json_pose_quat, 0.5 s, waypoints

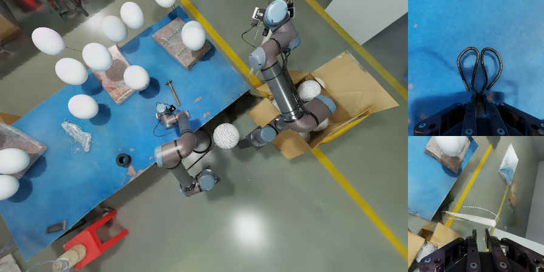R 505 -545 698, 31 -53 -79, 39 -68 62, 21. L 639 224 39, 0 0 -100, 91 -42 0, 17. Camera 134 157 1486, 12 -5 -99, -61 -79 -4
{"right": {"position": [0.505, -0.545, 0.698], "rotation": [0.315, 0.913, 0.245, 0.084], "gripper": 0.021}, "left": {"position": [0.639, 0.224, 0.039], "rotation": [0.001, -0.842, -0.539, 0.000], "gripper": 0.017}}

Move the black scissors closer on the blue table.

{"right": {"rotation": [0.317, 0.912, 0.246, 0.083]}, "left": {"position": [0.590, 0.170, 0.038], "rotation": [0.001, -0.858, -0.513, 0.000], "gripper": 0.000}}
